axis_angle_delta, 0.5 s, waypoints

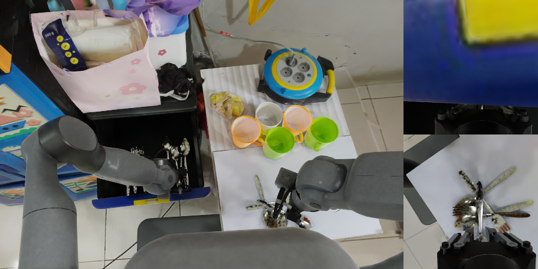R 203 -267 66, -7 -2 -100, 88 -48 -5, 24. L 414 40 -220, 27 -23 -94, 8 97 -21, 9. Camera 102 -17 976, 36 -2 -93, -6 -100 0

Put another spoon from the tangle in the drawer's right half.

right position: 0.0 0.1 -0.9; gripper: 1.9
left position: 0.1 0.0 0.0; rotation: 0.58 0.61 -0.54 0.3; gripper: 2.4
